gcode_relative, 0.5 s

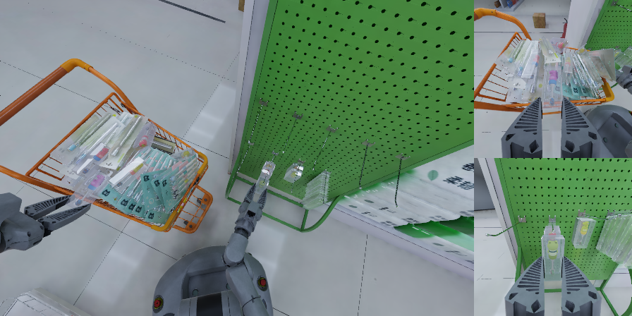R 560 -278 542, 77 -52 -36, -56 -83 1, 45. L 517 345 825, 51 -33 -79, -55 -84 0, 51. Base. Camera 342 -63 1431, 40 -13 -91, -15 -99 8

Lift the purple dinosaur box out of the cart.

T1 G91 G1 X22.2 Y-14.1 Z-2.9 A-1.5 B-2.1 C0.1 S59.7
T2 G91 G1 X-11.3 Y-20.5 Z70.8 A2.0 B-3.8 C-1.3 S10.4
